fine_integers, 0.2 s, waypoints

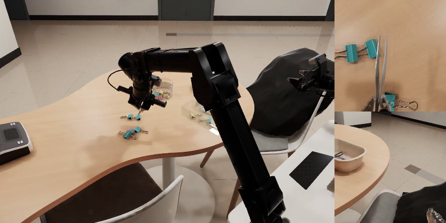R 248 -315 132, 99 -9 -13, -8 -99 6, 88. L 528 264 82, 39 -20 -90, -83 -51 -24, 5. Camera -119 709 565, 63 -56 -53, -66 -75 0
24809,-31462,13192,22901,-354,20005,8780,52842,26362,8157,-26180,15440,-6934,507

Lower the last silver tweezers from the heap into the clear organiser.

24809,-31464,13229,22897,-368,20019,8780,51178,23878,8551,-27180,13494,-6729,0
